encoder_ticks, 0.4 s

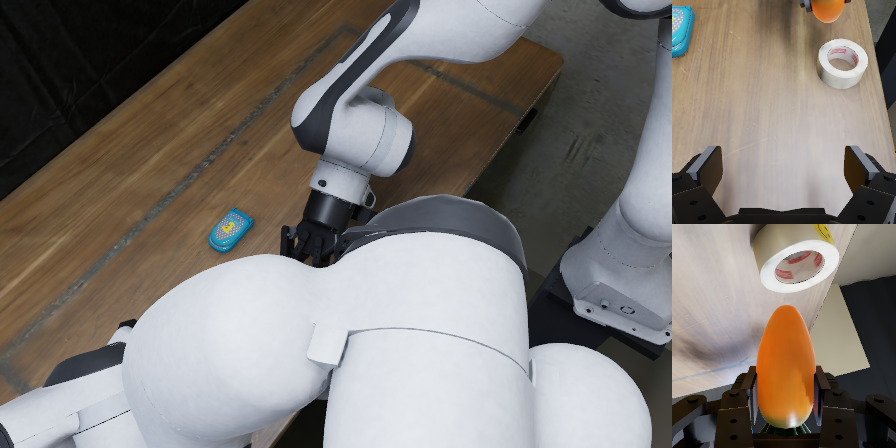R joints -9 24 37 -134 78 136 6, 395 122 119, -17 83 -52, -97 -4 25, 32. L joints 13 10 11 -136 -44 118 100, 437 312 137, 0 -64 -76, -100 -1 0, 76. Camera 110 414 986, 31 -42 -86, -81 -59 0
1945,2322,2465,522,2940,3600,2112,32,2195,2161,2170,505,1546,3391,3181,76

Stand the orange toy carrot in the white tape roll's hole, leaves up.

1917,2338,2486,474,3064,3566,1869,0,2195,2161,2170,505,1546,3391,3181,76
